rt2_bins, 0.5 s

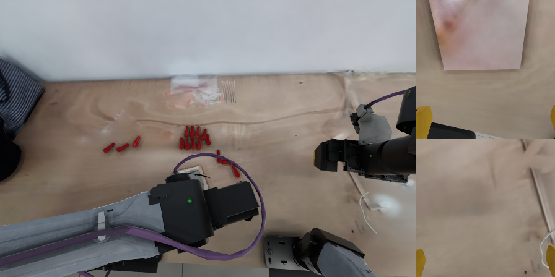R 198 -295 140, 25 -5 -97, -12 -99 2, 92. L 71 28 71, 3 -3 -100, 38 -92 4, 93. Camera 53 2 555, 43 4 -90, 4 -100 -2

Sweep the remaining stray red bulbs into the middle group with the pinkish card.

0 129 120 130 128 128 126 0 127 127 120 128 130 128 0
